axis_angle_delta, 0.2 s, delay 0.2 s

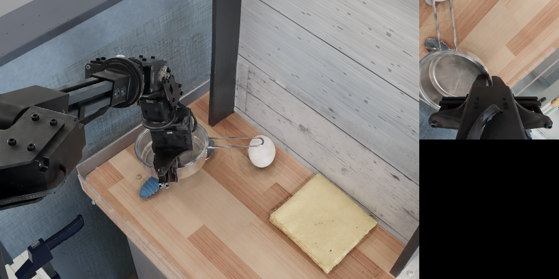R 265 134 73, -1 -12 -99, -67 -73 10, 7. Camera 42 -194 645, 41 46 -79, 75 -66 0

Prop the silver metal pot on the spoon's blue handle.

position: 0.9 2.1 0.1; rotation: -0.10 0.12 0.99 36.3; gripper: 0.0
